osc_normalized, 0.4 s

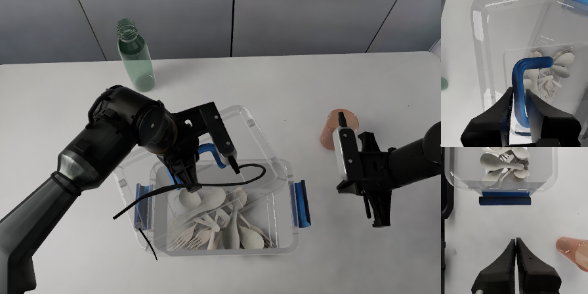R 243 -233 165, 4 38 -92, 100 -3 3, 0. L 306 54 214, 16 -24 -96, -92 -40 -5, 15. Camera 45 10 834, 40 -2 -92, -5 -100 0

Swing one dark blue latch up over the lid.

[0.000, 0.000, 0.000, 0.000, 0.000, 0.000, 1.00, -0.094, -0.146, -0.080, 0.025, 0.017, -0.252, 1.00]
